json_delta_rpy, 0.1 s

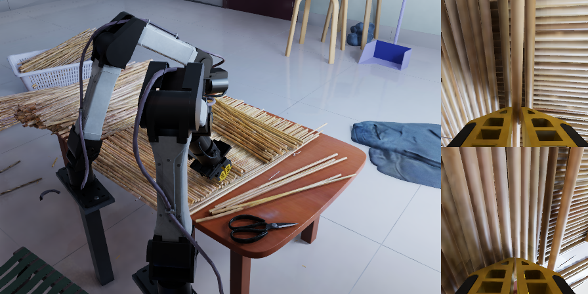R 303 8 28, 51 3 -86, 86 9 51, 0. L 334 205 33, -16 -2 -99, 98 10 -17, 6. Camera -242 -688 671, 52 67 -53, 79 -61 0

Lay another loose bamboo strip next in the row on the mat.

{"left": {"position": {"x": -1.3, "y": 0.0, "z": -1.9}, "grip": 0.01}}
